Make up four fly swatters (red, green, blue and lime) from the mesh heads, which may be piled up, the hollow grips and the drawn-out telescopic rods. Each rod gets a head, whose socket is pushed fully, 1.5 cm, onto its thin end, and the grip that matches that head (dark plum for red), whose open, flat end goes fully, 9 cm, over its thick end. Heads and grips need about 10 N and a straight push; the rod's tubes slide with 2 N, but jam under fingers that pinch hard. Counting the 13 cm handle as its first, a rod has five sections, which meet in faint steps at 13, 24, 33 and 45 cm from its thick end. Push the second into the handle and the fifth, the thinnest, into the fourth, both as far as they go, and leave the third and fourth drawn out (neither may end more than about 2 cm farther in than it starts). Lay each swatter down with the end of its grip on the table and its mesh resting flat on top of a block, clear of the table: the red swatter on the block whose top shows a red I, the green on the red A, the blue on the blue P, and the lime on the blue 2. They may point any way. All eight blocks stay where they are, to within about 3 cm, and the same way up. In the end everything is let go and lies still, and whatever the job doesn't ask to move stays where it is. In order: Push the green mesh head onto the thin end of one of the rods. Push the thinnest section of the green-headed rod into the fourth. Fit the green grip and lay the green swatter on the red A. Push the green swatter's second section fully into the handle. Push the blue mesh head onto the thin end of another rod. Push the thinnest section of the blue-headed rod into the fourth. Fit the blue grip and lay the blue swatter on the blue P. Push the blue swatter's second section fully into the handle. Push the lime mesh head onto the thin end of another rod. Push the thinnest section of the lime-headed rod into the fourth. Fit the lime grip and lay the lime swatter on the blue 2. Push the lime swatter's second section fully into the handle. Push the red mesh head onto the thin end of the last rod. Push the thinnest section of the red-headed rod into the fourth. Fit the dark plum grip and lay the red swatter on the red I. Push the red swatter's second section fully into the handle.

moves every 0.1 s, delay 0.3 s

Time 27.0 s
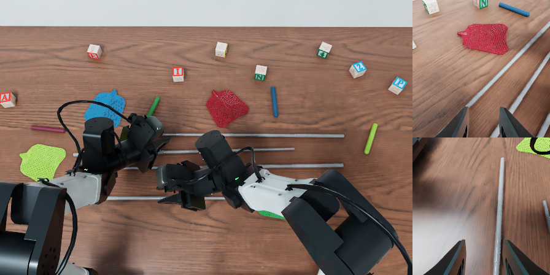C566 R466703301412546487487502599031 L466705342566546560567500426026

R515522520502513489500 L464509527497474505500
R514520519503512490500 L468507522498478505500
R512517516503511491500 L470507519498480504500
R511515513502509493500 L471509516498481504500
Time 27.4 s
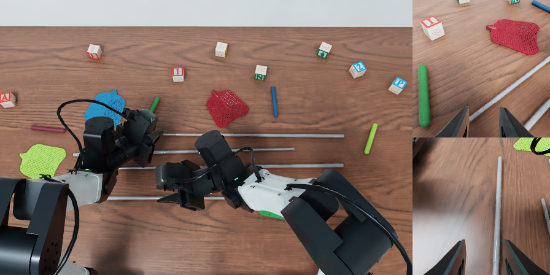C566 R466704302412547489489502599031 L461707346555548568579497439026

R510513509501507494500 L472508517498482504500
R508511505501505495500 L473506517499482504500
R505507502500503497500 L474505516499483505500
R502503500 L474506515499483505500
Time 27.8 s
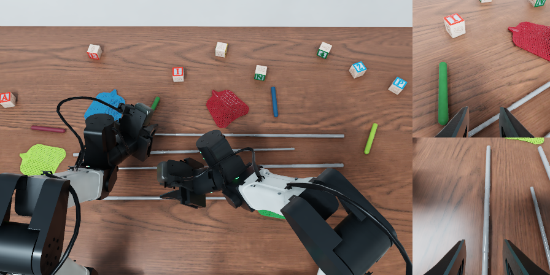C566 R468706305414551496496501600031 L458707350548549573585497447026

L475506515499483505500
L476508511498485504500
L478507509498488504500
L481507507499490504500
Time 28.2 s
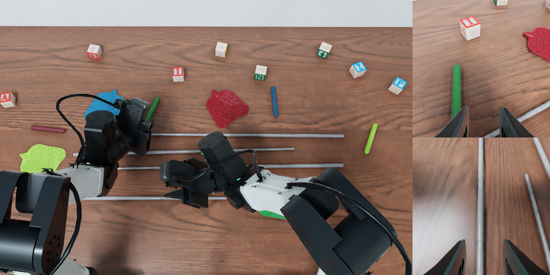C566 R469708306416554499499500600031 L455706353542549576589497454026

L482507506499490504500
L482508505498491504500
L481507505499491504500
L485506504499492504500
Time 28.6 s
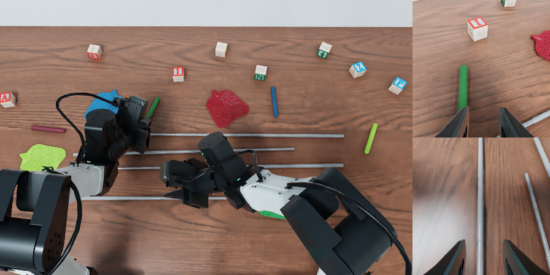C566 R469708306416554499499501600031 L455707354540549577590496456026

L488504503499493503500
L490502503500495502500
L494501502500497502500
L496501501
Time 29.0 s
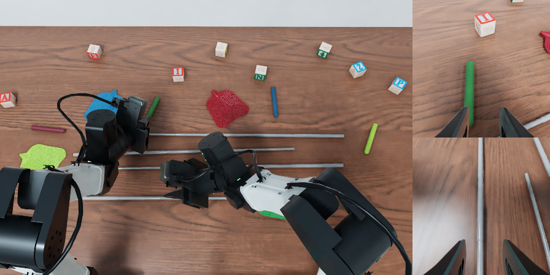C566 R469708306416554499499501600031 L452708354534551579592498461026

hold
hold
hold
hold
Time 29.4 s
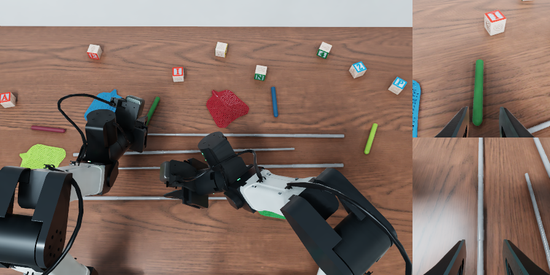C566 R469708306416554499499501600031 L451708355531551580593500464026

hold
R497513499501500500495 L503510509
R495524499501500500495 L505518516
R496527498 L505518515
R497526496498501498494 L505516512
R495518498500501499495 L506511512
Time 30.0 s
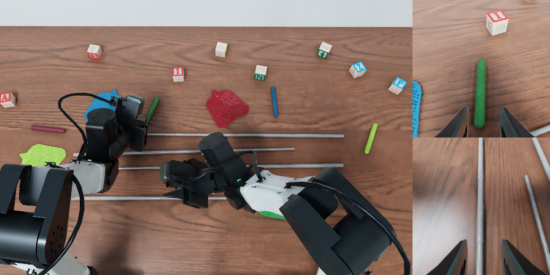C566 R468710306415552500499499600026 L451711358531552580593500464026

R495517499 L506511512
R496517498 L506511509
R497513499 L506507507
R497511499 L506506505
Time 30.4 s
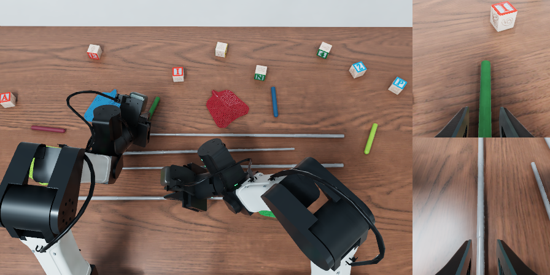C566 R468717306415552499499501600021 L451717362531552580593500464026

R497510500 L506506503
R498511500 L505507503
R498512500 L505508503
R498511500 L505507503
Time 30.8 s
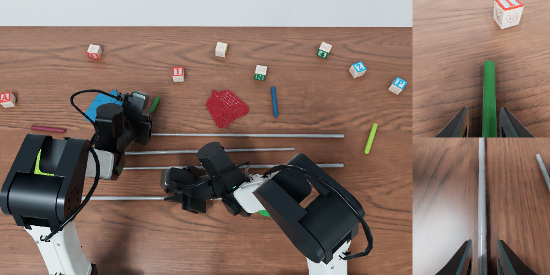C566 R468719305415553499499502600021 L451719364530552580593500464026

R498508500 L505505501
R498506500 L505502500
R498504500 L505500500
R498504500 L505500500
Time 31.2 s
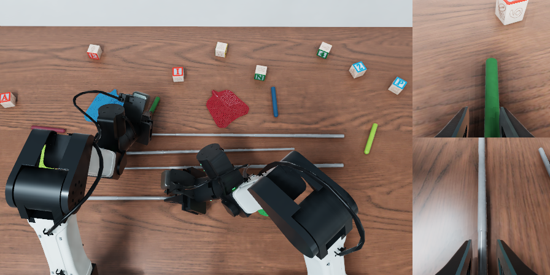C566 R468722305415553498499502600021 L451722365530552580593500464026

R498504500 L505500500
R498504500 L505500499
R498503500 L505500499
R499502501 L505501499
L503501499
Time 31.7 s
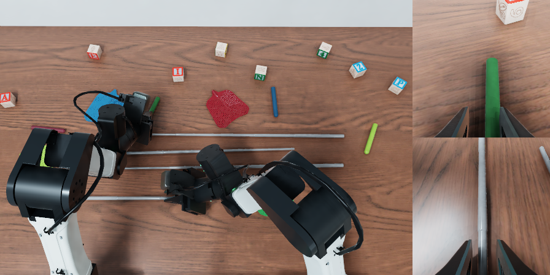C566 R467722305415553499500501600021 L451722365530552580593500464026

L501501499
hold
hold
L501502501
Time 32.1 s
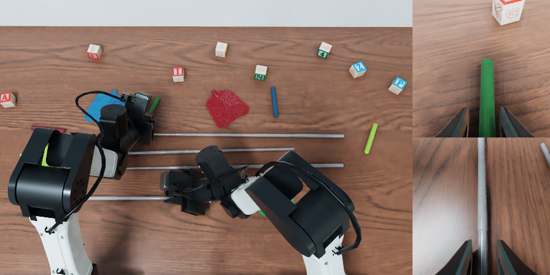C566 R467723305416554500500501600021 L452722365531552580593500464026

L502504502
L503506503500501499500
L504505504
L503502503
L502500502
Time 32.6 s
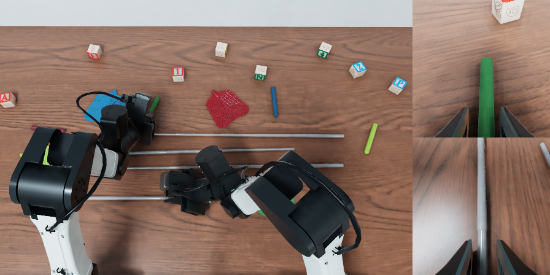C566 R467723305416554500500501600021 L453723365531552580593500464026

L501499502
hold
hold
hold
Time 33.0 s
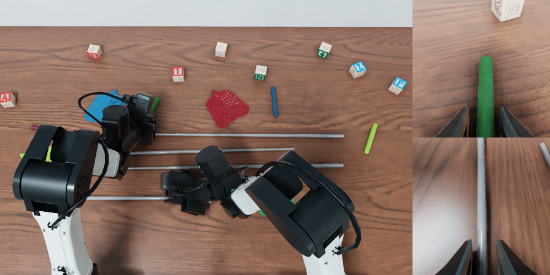C566 R467723305416554500500501600021 L453724366531551580593500464026

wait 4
R499500500500500500495 L500500499499500500495
R499500500500500500495 L500500499499500500495
R500499500500500500491 L501500500500500500491
R500499501500500500492 L501499500500500500491
R500499501500500500494 L500499500500500500491
